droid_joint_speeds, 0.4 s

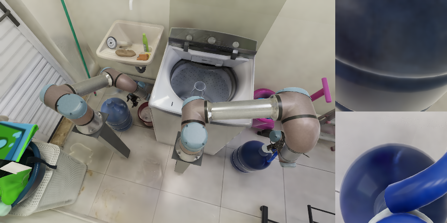R joints 10 -18 83 -155 -90 -99, 247 -936 571, 0 0 -100, -34 94 0, 67. L joints 75 31 36 -124 -73 10, 497 390 213, -43 42 -80, 53 84 16, 87. Camera -240 -242 1788, 43 11 -89, 26 -97 0

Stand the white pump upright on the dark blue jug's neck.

[0.00, 0.02, -0.02, 0.00, 0.00, 0.00, 0.70, 0.00, 0.00, 0.00, 0.00, 0.00, 0.00, 0.00]
